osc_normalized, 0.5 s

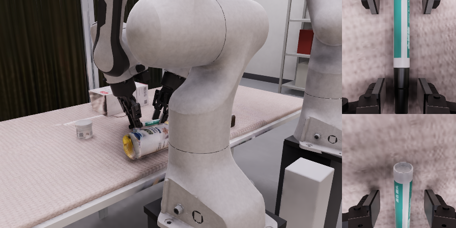R 422 12 21, 7 40 -91, -99 17 0, 42. L 437 102 24, -5 -26 -97, -98 18 0, 31. Camera -364 622 376, 72 -61 -32, -64 -76 0

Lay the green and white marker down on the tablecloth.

[-0.003, 0.001, 0.027, 0.000, 0.000, 0.000, 0.95, 0.000, 0.000, 0.000, 0.000, 0.000, 0.000, 1.00]
